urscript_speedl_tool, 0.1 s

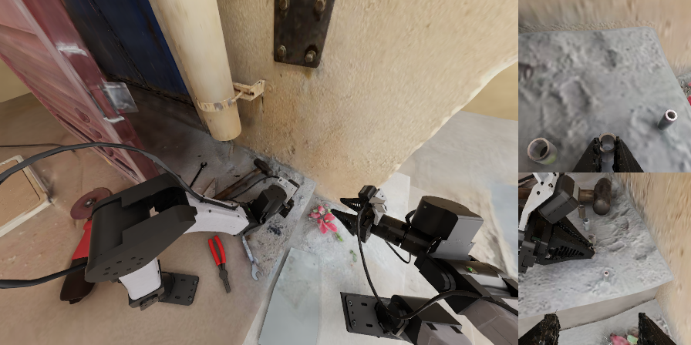R 218 422 169, -62 42 66, 74 1 68, 49. L 92 525 265, 60 51 61, 71 1 -71, 10. Camera 849, -4 81 58, 100 5 0

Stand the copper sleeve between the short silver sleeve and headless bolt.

speedl(in_tool([-0.007, -0.004, 0.001, 0.00, 0.00, 0.00]), a=5) # right
rq_move(120) # right
speedl(in_tool([-0.034, -0.001, 0.020, 0.01, -0.05, 0.02]), a=5) # left
rq_move(240) # left
